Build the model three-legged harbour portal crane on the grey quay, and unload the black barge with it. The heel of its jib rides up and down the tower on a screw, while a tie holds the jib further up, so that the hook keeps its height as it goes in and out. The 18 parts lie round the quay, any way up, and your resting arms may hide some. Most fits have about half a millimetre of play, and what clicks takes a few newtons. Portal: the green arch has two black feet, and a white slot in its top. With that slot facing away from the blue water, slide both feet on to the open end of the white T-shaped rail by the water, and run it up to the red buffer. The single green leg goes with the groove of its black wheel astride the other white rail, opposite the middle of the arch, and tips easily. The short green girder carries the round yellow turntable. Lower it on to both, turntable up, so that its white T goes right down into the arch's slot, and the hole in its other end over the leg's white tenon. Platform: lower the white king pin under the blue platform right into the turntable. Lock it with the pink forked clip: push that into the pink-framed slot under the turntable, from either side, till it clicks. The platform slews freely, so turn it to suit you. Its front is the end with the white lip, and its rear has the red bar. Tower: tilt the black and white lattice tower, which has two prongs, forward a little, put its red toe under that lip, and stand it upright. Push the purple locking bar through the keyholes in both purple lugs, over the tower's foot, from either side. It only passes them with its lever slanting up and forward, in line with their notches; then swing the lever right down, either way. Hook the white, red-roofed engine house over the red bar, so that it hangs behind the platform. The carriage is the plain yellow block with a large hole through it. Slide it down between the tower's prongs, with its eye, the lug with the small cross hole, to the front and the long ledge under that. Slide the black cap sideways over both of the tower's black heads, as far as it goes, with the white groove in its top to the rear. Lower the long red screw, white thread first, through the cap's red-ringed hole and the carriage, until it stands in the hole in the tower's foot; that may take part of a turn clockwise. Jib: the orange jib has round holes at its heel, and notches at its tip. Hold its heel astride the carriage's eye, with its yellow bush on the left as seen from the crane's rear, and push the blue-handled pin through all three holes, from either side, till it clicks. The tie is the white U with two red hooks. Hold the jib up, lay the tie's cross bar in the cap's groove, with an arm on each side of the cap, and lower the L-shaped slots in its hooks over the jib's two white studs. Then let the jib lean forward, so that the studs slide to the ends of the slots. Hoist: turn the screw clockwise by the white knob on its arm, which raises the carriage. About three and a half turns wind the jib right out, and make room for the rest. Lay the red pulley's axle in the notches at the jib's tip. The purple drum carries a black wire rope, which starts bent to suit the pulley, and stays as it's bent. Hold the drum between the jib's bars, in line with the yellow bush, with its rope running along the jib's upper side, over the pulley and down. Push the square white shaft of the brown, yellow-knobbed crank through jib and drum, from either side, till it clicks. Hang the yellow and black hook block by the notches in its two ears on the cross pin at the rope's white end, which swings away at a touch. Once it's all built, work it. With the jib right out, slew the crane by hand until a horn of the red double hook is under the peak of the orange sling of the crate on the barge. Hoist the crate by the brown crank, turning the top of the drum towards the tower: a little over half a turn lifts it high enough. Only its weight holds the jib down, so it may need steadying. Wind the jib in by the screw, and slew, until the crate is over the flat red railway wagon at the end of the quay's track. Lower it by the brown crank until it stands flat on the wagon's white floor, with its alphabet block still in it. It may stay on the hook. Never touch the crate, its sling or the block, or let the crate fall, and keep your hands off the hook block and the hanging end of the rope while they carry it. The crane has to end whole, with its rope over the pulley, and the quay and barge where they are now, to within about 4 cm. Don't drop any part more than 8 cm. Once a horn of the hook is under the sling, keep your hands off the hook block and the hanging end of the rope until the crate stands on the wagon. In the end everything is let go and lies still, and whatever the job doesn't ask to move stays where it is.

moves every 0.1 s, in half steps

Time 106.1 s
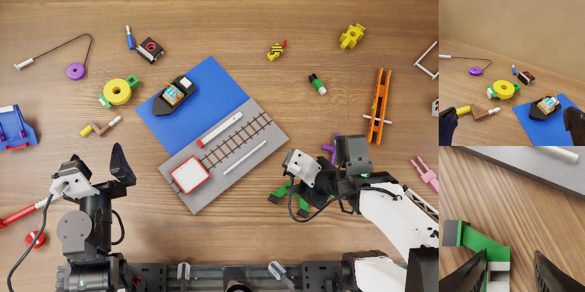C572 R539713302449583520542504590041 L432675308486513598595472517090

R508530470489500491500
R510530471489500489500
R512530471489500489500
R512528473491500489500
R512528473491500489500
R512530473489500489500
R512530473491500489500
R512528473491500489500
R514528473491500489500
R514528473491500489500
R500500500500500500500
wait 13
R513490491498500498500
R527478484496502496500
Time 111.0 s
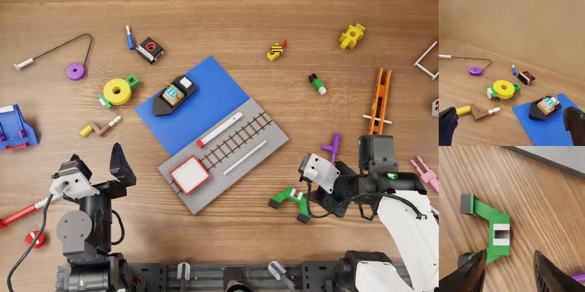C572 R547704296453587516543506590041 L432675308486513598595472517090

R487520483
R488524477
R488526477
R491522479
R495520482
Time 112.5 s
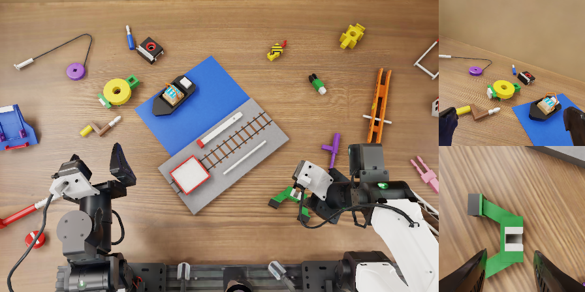C572 R545708292453587515543507590041 L432675308486513598595472517090

hold
R492514503
R485526507
R484532501
R488532495494502500500
R490526497494502500500
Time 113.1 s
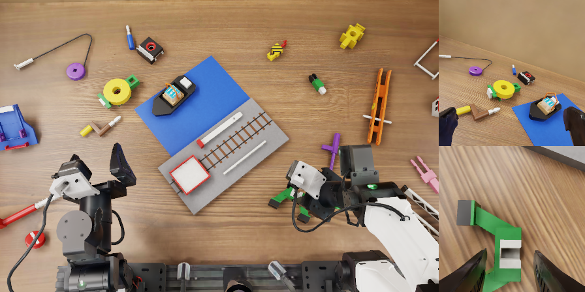C572 R542712294453587517542505591041 L432675308486513598595472517090

R492522497494502500500
R494516498
R496516498
R494516500
R492518497
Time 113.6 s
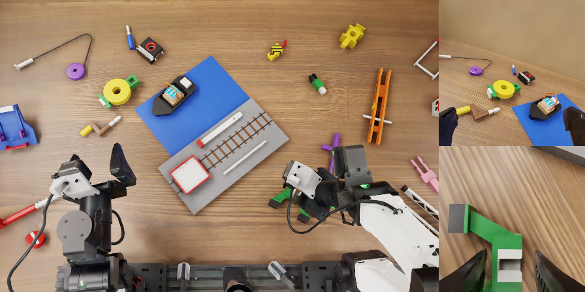C572 R540715295453587517542505591041 L432675308486513598595472517090

R494516496
R498512496
R500506496
R500504498
R500504498
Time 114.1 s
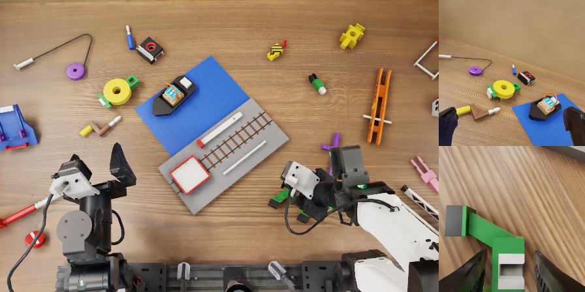C572 R540717295453587516543506590041 L432675308486513598595472517090

R500504498
hold
hold
hold
R500500500500500500460
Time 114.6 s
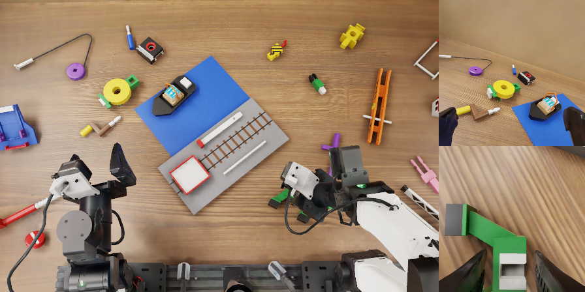C572 R540717294454587515543507590033 L432675308486513598595472517090

R500498500500500500460
R500498500500500500476
R500500500500500500476
R500498500500500500476
R500482500
R500464500
R497446508
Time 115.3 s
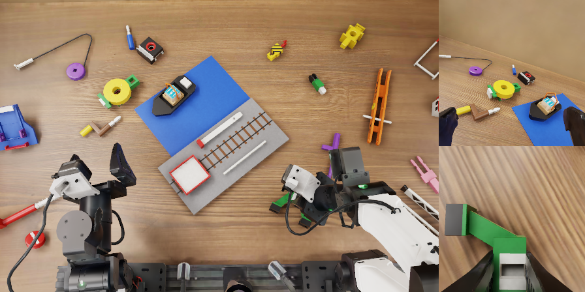C572 R540716291454588511543511590025 L432675308486513598595472517090

R494434524510500503490
R494448526512500503490
R497468520510500503490
R497480514
R497482512
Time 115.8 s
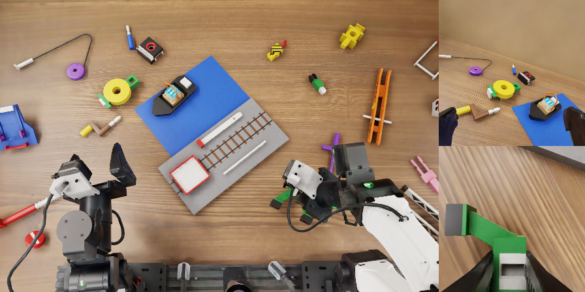C572 R540711293454588514543508590025 L432675308486513598595472517090

R497482512
R497482514
R497486512
R497492508
R498496502
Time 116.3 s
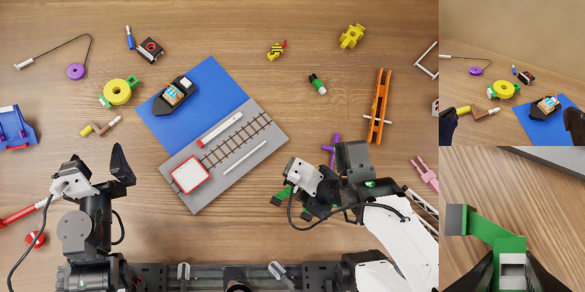C572 R540709295454587516543506590025 L432675308486513598595472517090

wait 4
R484494527512492505490 L516496503488510505492
R470488554524482508490 L531492508477518510492
R473490546520484507490 L530484508481518511500
R469492544522478508490 L537468511485524513492
R460492551528474508490 L541470513479528517492
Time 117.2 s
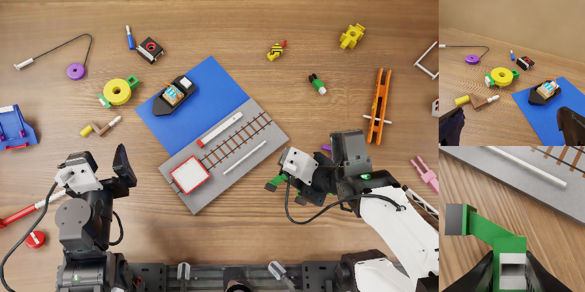C572 R536706305449582525536494593025 L436677309492528596597479514077

R451486563535468509490 L551470518475534518488
R450486561535468509490 L555468522475536518492
R450486555535468509490 L556470524475538518489
R448488552535466509490 L556472526477540518492
R446486548538466507490 L556474528477540516488
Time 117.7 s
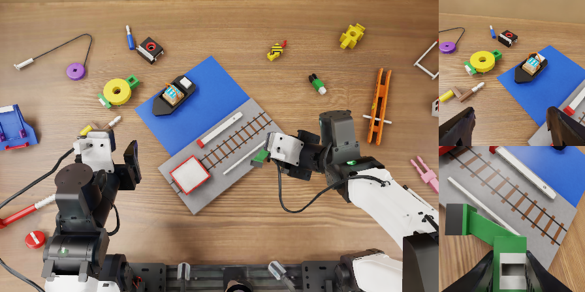C572 R526702319439570536520470593025 L445675312508551586599491496057

R447486546538466507490 L558476530477542514491
R447488540538468507490 L562478532479542515488
R447490538538468507490 L564480535481544513492
R448490532538468505490 L564486535481544511488
R448490530538468505490 L564488535479544511491
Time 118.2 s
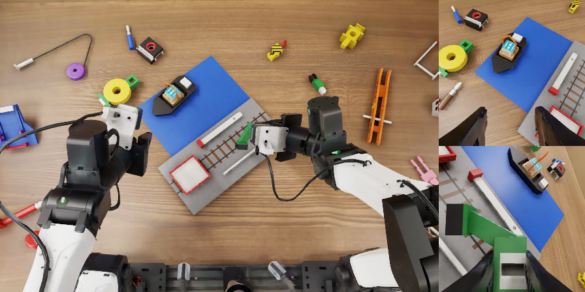C572 R516697330428555542506445583025 L455677318522570568596496473037

R448490526538470505490 L568494535479546509488
R448492524540470505490 L570494537481546507492
R449496518540470503490 L572500537481546507500
R449496514540472503490 L574506533482546505500
R451498511540472503490 L576514533482546503500
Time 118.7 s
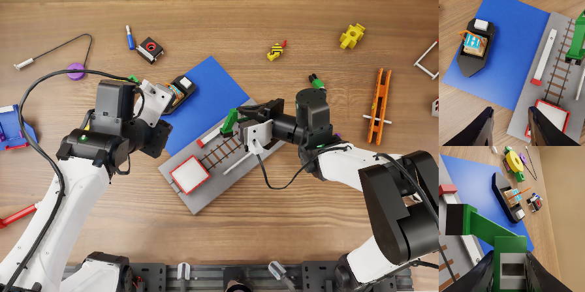C572 R505693336418539542496422563025 L467682325532584544586493450027

R451498509540472503490 L576518531480546501500
R458502503536476503490 L574522527482544501500
R462504497532478502490 L567518523486540499500
R470508496526482500490 L559512518490534497500
R480512497518488499490 L543504515494524496500
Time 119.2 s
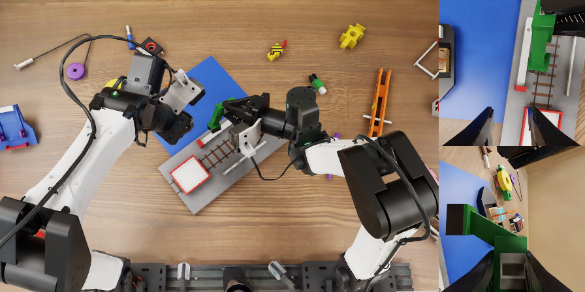C572 R498690338411526538491410542025 L477689329537590523573487433027

R478510496520488501490 L531494510498516494500
R476508494524486502490 L522490506500510494500
R474512494524486502490 L520486505502508494500
R480514493516490499490 L518488505500506494500
R482514493514490499490 L518488505500506494500
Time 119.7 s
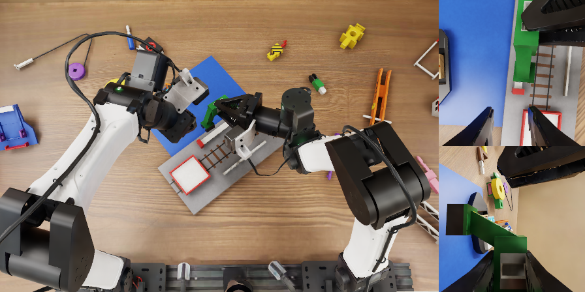C572 R494689338408519535491404528025 L478689329538590521571486431027

R482512493518490499490 L518490505500506494500
R482512493520490501490 L514492503500504496500
R483514491520490501490 L510498501
R487516491514492499490 L504498500
R490516493508496499490
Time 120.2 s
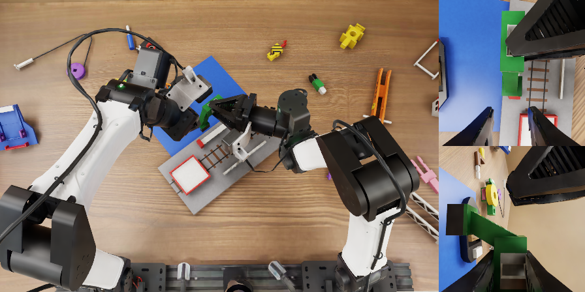C572 R491689337406513531492402516025 L480688330541589520569485429027

R494516496
R496516498
R498518498
R498516498
R498516498
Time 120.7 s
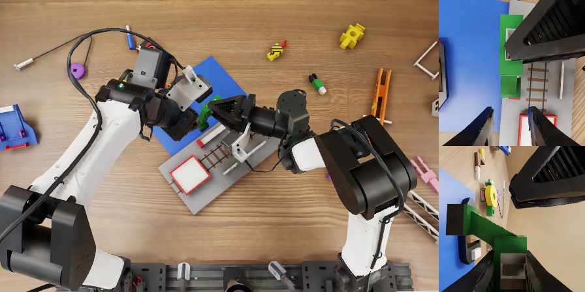C572 R490689337406512531492401514025 L480688330541589520569485429027

R500514498
R500508500
R502504500
hold
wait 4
L508514507
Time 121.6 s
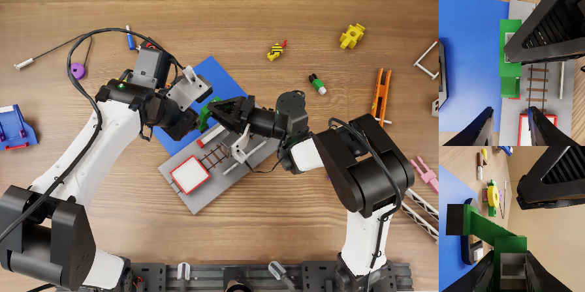C572 R490690337406513530491401514025 L480688330541589520569485429027

L513524513502502500500
L515528513
L511528509
L510526505
L508528501
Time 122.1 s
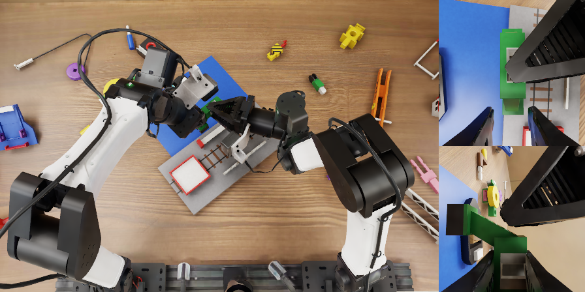C572 R490690337406513530491401514025 L484692333542588521567486427027

L504526496
L502528496
L502530496
L502534494
L501532490
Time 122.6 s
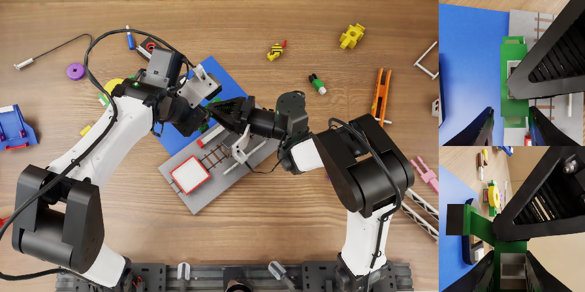C572 R490690337406513530491401514025 L485693335542588522567486427027

L497530488496496504500
L495526486496498504500
L493524487496498504500
L491524487496496504500
L493524487496496504500
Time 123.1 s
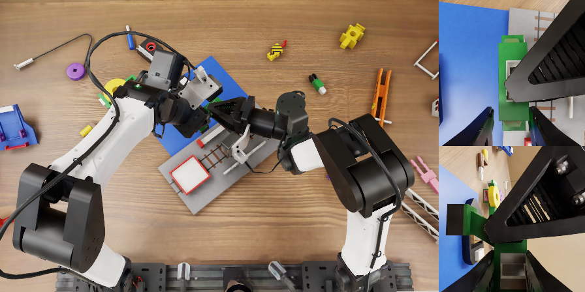C572 R490690337406513530491401514025 L485695334542588522567486427027

L493518489
L496508496
L498504498
hold
hold
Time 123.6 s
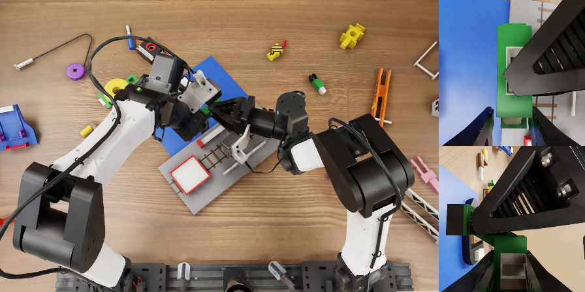C572 R490690337406513530491401514025 L485697333540589521568486428027

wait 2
L500498500500502496500
hold
L500498500500502496473
L500496500500502496473
L500496500500502496487
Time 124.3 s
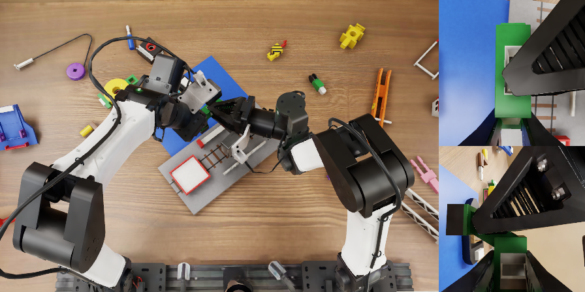C572 R490690337406513530491401514025 L485697333541589521568486428014

L502496500500502496487
L502496498500502496487
L502496498
L502496500
L502496500
L502496500
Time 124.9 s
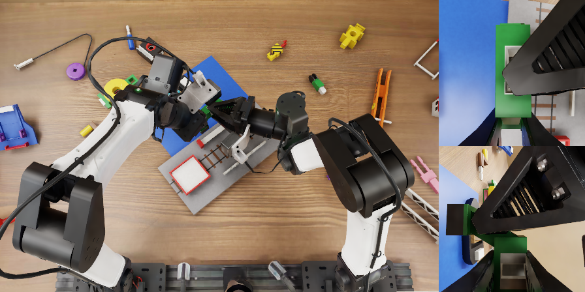C572 R490690337406513530491401514025 L485697333542588521568485428014

L502496500
L502496500
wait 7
R500500500500500500514
R500500500500500500510
R500500500500500500508
L496500504
L494500504
L494500504
L494502504
L494502504
L494500504
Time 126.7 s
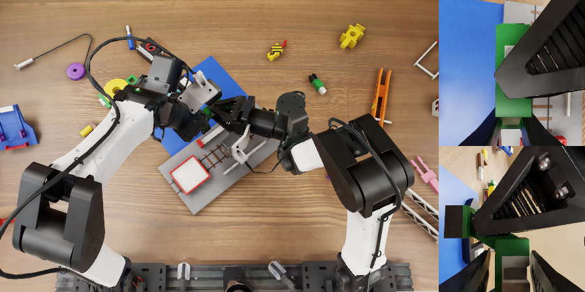C572 R490690337406513530491401514035 L486697332544588520566483427014

L496500502
hold
hold
R514498499
R526498496
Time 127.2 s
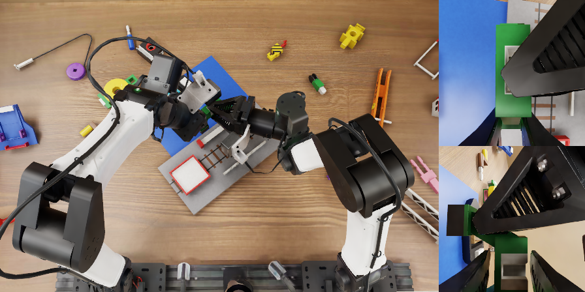C572 R490691337406513530491401514035 L485697333542588520567485428014

R524498496
R528490494
R531488492
R533488490
R531488490
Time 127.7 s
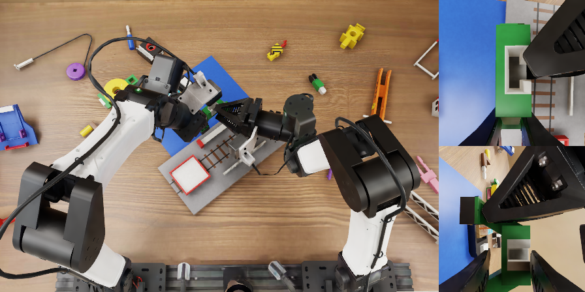C572 R494691336406513531491402515035 L485697332542588520567484427014

R529488490
R527488490
R525484492
R521476491506498500500
R514474495508498501500
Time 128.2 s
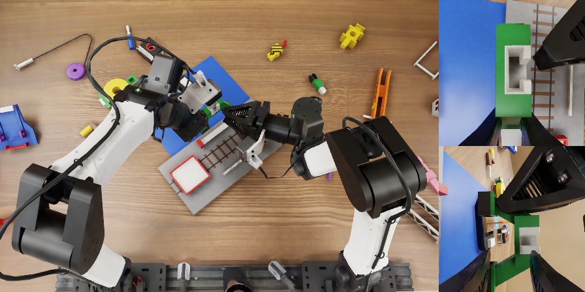C572 R499692335406515531490402518035 L485697332543588521567485427014

R508474497508498501500
R506476496508498501500
R506478496508498503500
R504476496508498503500
R506478498506498502500
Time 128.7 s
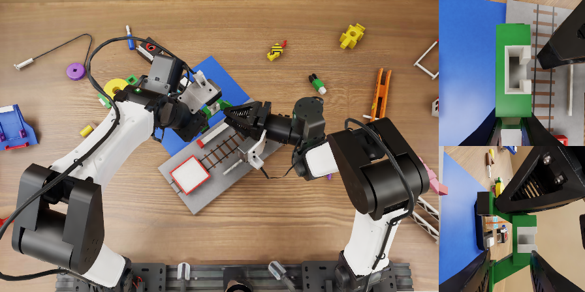C572 R499692334406515531490402517035 L485697332543588521567485427014

R504478498506498502500
R502486500
R500496498
hold
hold
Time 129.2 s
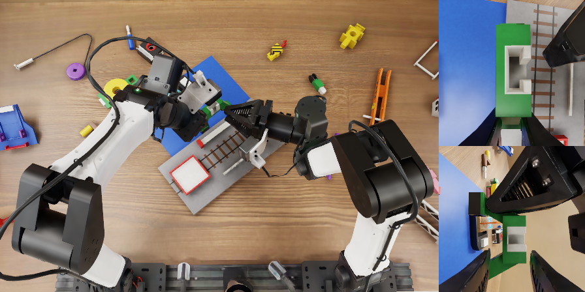C572 R499689334406513531491401515035 L485697332543588521567485427014

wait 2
R519512513490510493500
R538524525481522487500
R556528532475528484500
R560528534475532482500
R564534529475534480500
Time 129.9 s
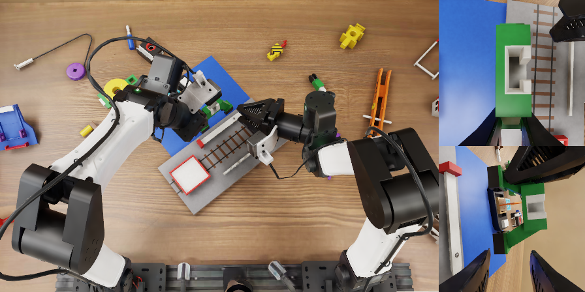C572 R508695337412528538485407534035 L485697332543588521567485427014

R565536521475534478500
R567538513476532476500
R570538509474532476500
R572538501474530476500
R575540493474530476500
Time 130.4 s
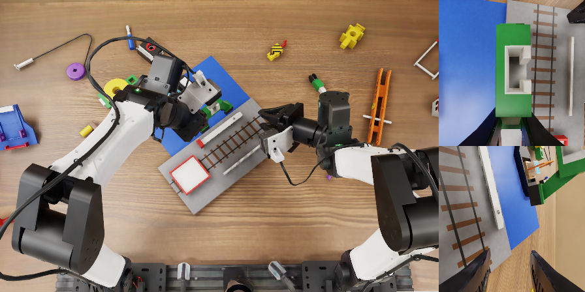C572 R522702337426549545481420557035 L485697332543588521567485427014

R550526498485520481500 L523508518502502502490
R526514504495512488500 L548512535506504504490
R510508505498506494500 L555514544506504506490
R506508502498504496500 L567512545509504509490
R506508502 L569510551511502509490
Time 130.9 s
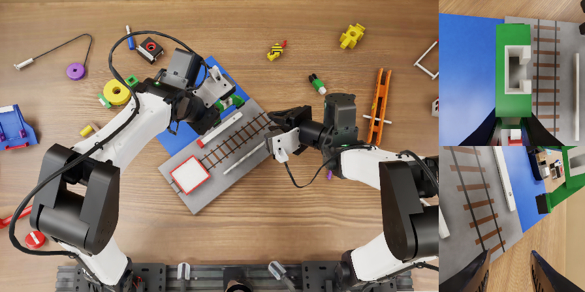C572 R526704336431555547481423561035 L494700339542588522565488425014

R504506500 L561508546511502509490
R504506500 L563512543511500509490
R502504500 L561512538512500507490
L562512536512500507490
L542508525508500507490
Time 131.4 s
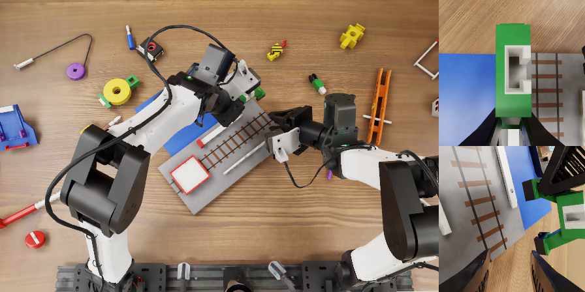C572 R526705337432556548481424562035 L506704345540588526564494423014

L533512522506498506490
L529514522506498504490
L529516522506500504490
L527516516506500504490
L525510516506500502490
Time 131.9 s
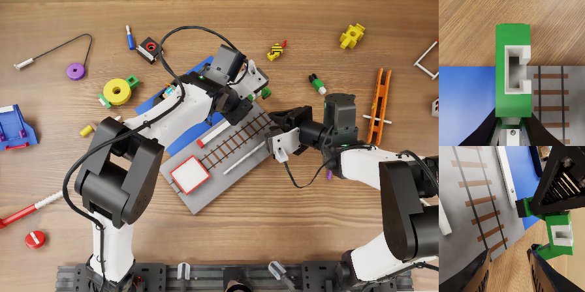C572 R526705337432556548481424562035 L510707348538588527564496423014

L523508516506500502490
L523508516
L523508514
L523508512
L519504511
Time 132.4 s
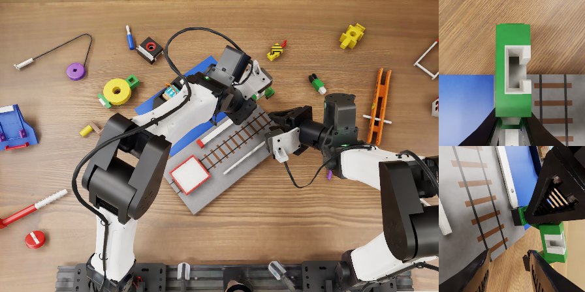C572 R526705337432556548481424562035 L512710349538588527564496423014

L515500509
L513498509506500502490
L513496509506500502490
L512498507
L512498505
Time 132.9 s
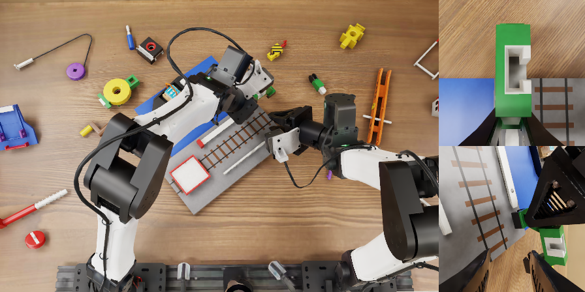C572 R526705337432556548481424562035 L513710350538588528564497423014

L510498505
L504500504
hold
hold
hold
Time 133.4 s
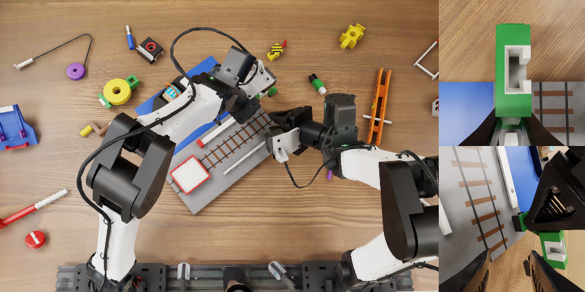C572 R526705337432556548481424562035 L514710350537588529564499423014

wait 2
L496502500
L490506499
L488508497
L485514491
L485516487
L485518483
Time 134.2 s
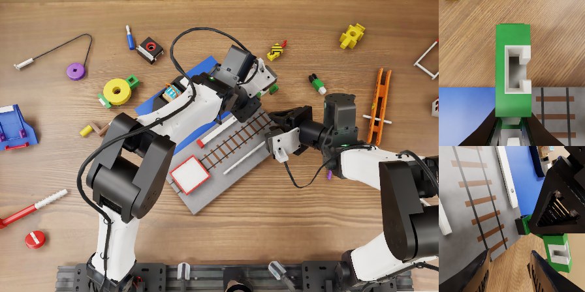C572 R526705337432556548481424562035 L515709352538587531564500423014

L485518483494502502490
L485516483
L485516483
L485516483
L487510487
L492500493
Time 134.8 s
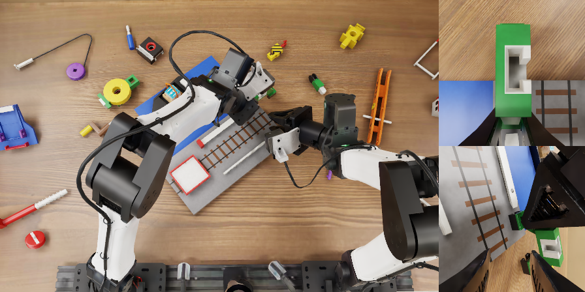C572 R526705337432556548481424562035 L513711350538588529564498423014

L494500494
L494500494
L494500496
L496500496
L498500498
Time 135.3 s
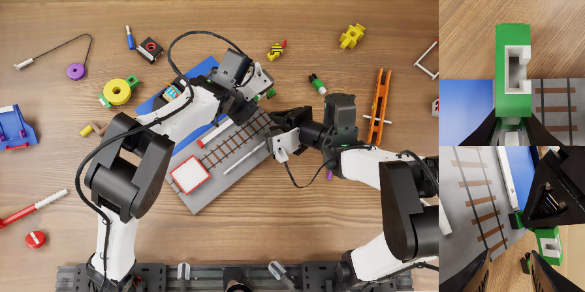C572 R526705337432556548481424562035 L513711350539588529563498422014

hold
L494500498
L490500495500498502490
L488500495
L488500495
L488502497
L490502497
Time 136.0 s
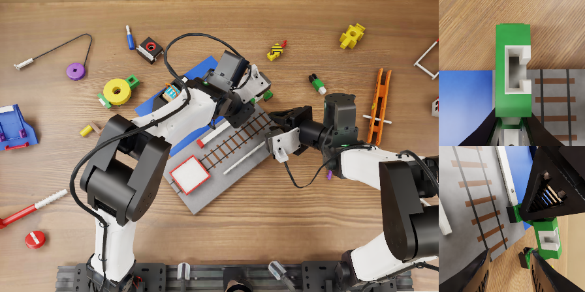C572 R526705337432556548481424562035 L511711348538588529563498423014

L494502500
L496502502
hold
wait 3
L492506497500498502490
L487510491498498504490
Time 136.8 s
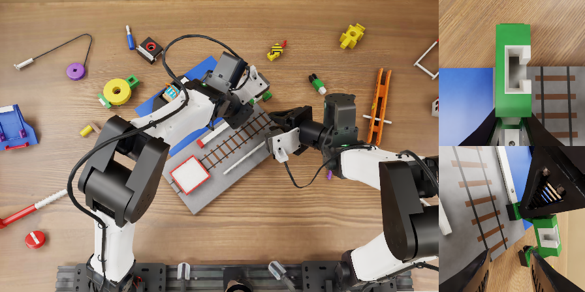C572 R526705337432556548481424562035 L510711348538588529563498423014

L481510487
L479510480
L474508476
L470508474496498504490
L472508476
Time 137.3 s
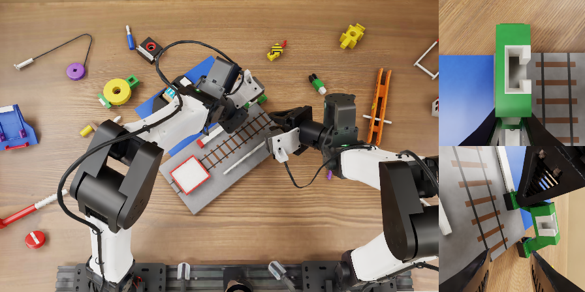C572 R526705337432556548481424562035 L507711345538588530564499423014

L474508476
L474508476
L474508476
L475508478
L477508480
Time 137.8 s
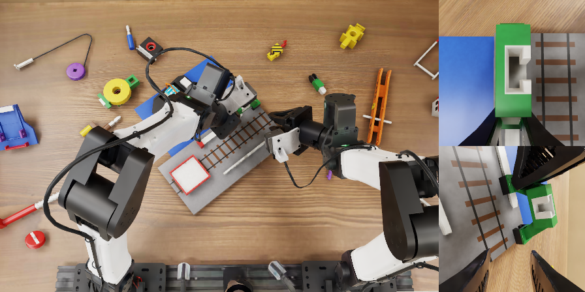C572 R526705337432556548481424562035 L503711341538588530564499423014

L481508483
L481508483
L481508483
L481508483
L487508487
